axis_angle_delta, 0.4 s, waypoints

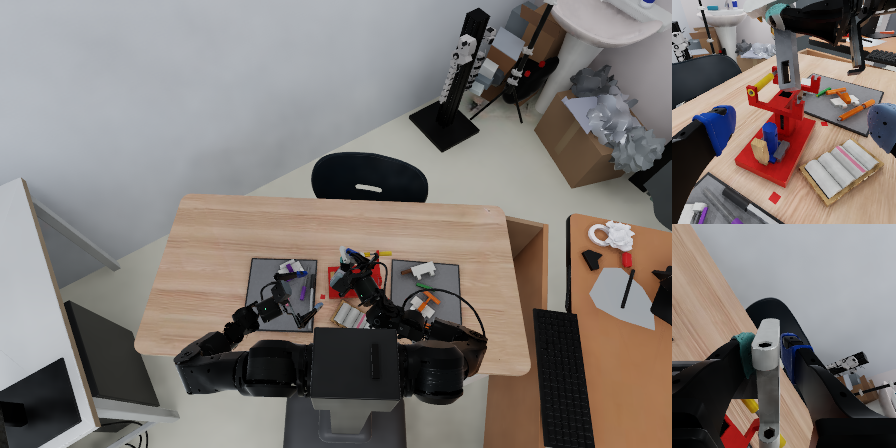R 321 14 257, 88 44 -16, 40 -55 73, 14. L 245 110 202, 47 -88 -3, -88 -47 2, 94. Camera -111 17 1246, 47 2 -88, 2 -100 -2

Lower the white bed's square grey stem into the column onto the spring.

right position: 0.5 -1.0 -0.8; rotation: -0.82 -0.56 -0.09 16.9; gripper: 0.0
left position: -0.2 0.0 -0.3; rotation: 0.38 0.92 -0.03 0.5; gripper: 9.5
